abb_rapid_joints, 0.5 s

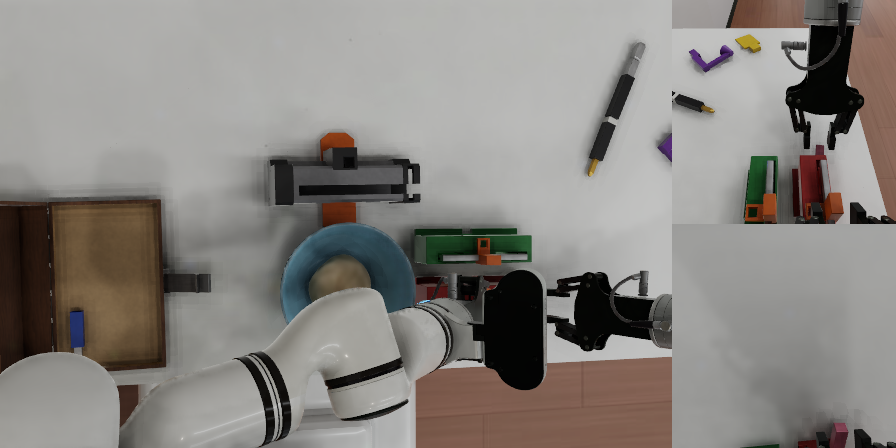R joints 38 69 -9 76 -10 19 48, 204 -248 37, 1 44 -90, -100 3 0, 25. L joints -45 -117 153 77 -54 -34 19, 205 -135 90, 1 -63 -78, -100 -2 0, 27. Camera 303 205 854, 0 -22 -98, 1 -98 22
T_ROB_R: MoveAbsJ [38.2,69.0,-8.9,75.7,-10.0,19.4,48.2], vmax, fine, tool0;
T_ROB_R: g_MoveTo 25.3;
T_ROB_L: MoveAbsJ [-45.0,-116.7,152.5,76.6,-53.6,-33.8,18.6], vmax, fine, tool0;
T_ROB_L: g_MoveTo 26.8;

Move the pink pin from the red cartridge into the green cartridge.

T_ROB_R: MoveAbsJ [39.2,73.3,-9.8,71.0,-10.8,20.6,48.2], vmax, fine, tool0;
T_ROB_R: g_MoveTo 26.1;
T_ROB_L: MoveAbsJ [-47.9,-118.4,155.2,71.9,-55.9,-29.8,18.3], vmax, fine, tool0;
T_ROB_L: g_MoveTo 26.3;
